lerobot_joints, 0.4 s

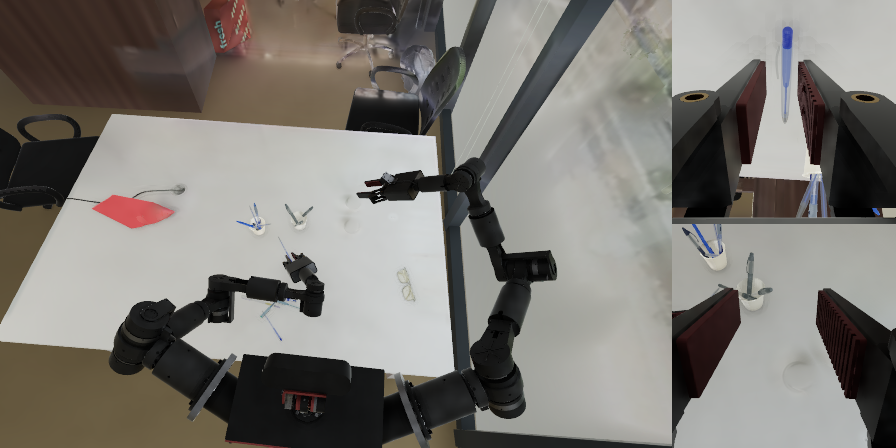R joints -37 47 85 -90 83 84 -17, 609 -88 362, 31 68 -67, 91 -43 -1, 47. L joints 37 99 -27 -77 -7 116 61, 472 178 28, 56 38 -74, -57 82 0, 19. Camera -91 -42 1367, 48 3 -88, 10 -99 2
{"right_j1.pos": -37.5, "right_j2.pos": 47.2, "right_j3.pos": 85.2, "right_j4.pos": -90.1, "right_j5.pos": 82.8, "right_j6.pos": 84.1, "right_j7.pos": -16.8, "right_grip.pos": 55, "left_j1.pos": 36.5, "left_j2.pos": 99.3, "left_j3.pos": -27.2, "left_j4.pos": -77.2, "left_j5.pos": -7.4, "left_j6.pos": 115.8, "left_j7.pos": 61.1, "left_grip.pos": 23}

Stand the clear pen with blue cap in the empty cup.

{"right_j1.pos": -36.8, "right_j2.pos": 47.3, "right_j3.pos": 85.0, "right_j4.pos": -89.2, "right_j5.pos": 82.8, "right_j6.pos": 84.5, "right_j7.pos": -17.2, "right_grip.pos": 57, "left_j1.pos": 36.1, "left_j2.pos": 99.6, "left_j3.pos": -27.1, "left_j4.pos": -75.8, "left_j5.pos": -7.9, "left_j6.pos": 115.4, "left_j7.pos": 61.3, "left_grip.pos": 25}
